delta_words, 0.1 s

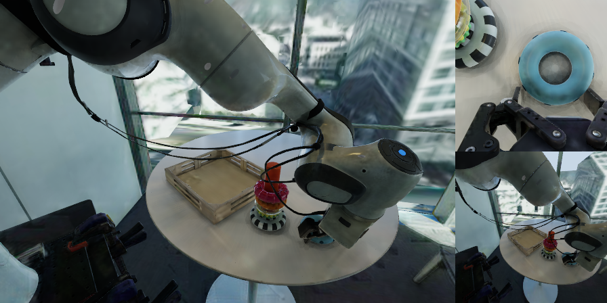R 251 480 402, -3 94 34, 100 3 2, 87. Camera 489, 0 47 88, 100 0 0

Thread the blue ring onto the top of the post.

R right 4 down 2 away 2 tipright 2 open 1
